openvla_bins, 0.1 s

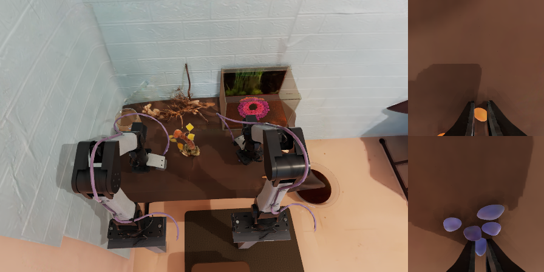R 188 111 1003, 2 53 85, 88 -42 24, 9. L -247 140 991, 1 53 85, -1 85 -53, 10. Camera 930, -2 -52 -85

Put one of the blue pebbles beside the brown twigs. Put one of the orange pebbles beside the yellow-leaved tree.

130 127 123 131 132 140 8 139 126 121 135 127 129 1
